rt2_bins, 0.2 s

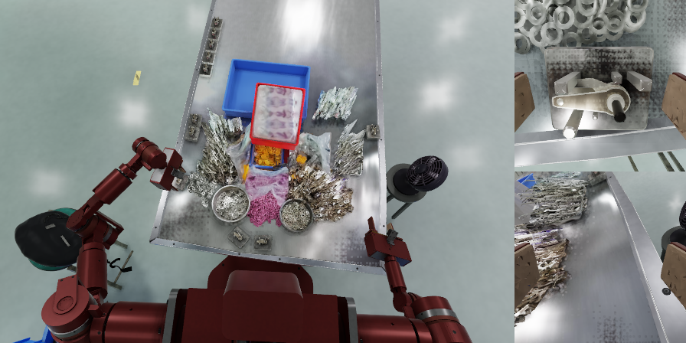R 330 -424 81, 91 -2 -41, -16 -93 -32, 74. L 483 351 35, -3 -18 -98, -97 24 -1, 74. Camera 79 4 1167, 37 3 -93, 5 -100 -1

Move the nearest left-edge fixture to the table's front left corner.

0 128 128 128 128 128 128 0 130 129 119 128 127 128 0
